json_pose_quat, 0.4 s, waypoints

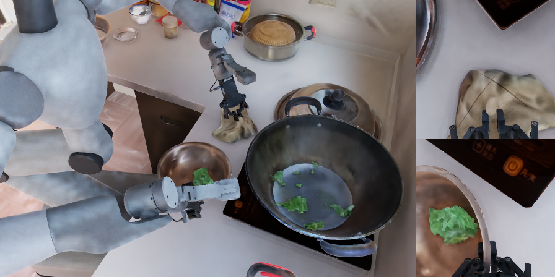R 383 -214 60, 28 48 -83, 31 -87 -39, 5. L 473 122 41, 37 -44 -82, -76 -65 0, 9. Camera 444 -628 800, -6 65 -76, 100 10 1
{"right": {"position": [0.383, -0.214, 0.060], "rotation": [0.229, -0.950, -0.118, -0.178], "gripper": 0.005}, "left": {"position": [0.473, 0.122, 0.041], "rotation": [0.127, 0.865, -0.400, 0.275], "gripper": 0.009}}

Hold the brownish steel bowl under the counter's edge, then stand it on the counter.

{"right": {"position": [0.383, -0.213, 0.050], "rotation": [0.230, -0.950, -0.117, -0.175], "gripper": 0.000}, "left": {"position": [0.472, 0.122, 0.034], "rotation": [0.128, 0.866, -0.400, 0.273], "gripper": 0.000}}
